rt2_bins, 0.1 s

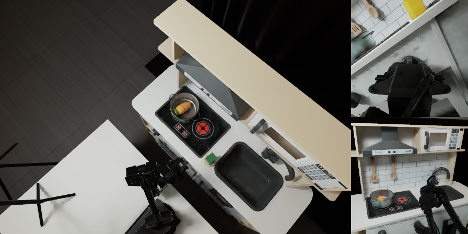R 222 79 -63, 99 -7 -8, -10 -82 -56, 32. Camera 113 12 993, 23 20 -95, 65 -76 -1

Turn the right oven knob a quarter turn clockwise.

0 128 127 128 127 128 128 107
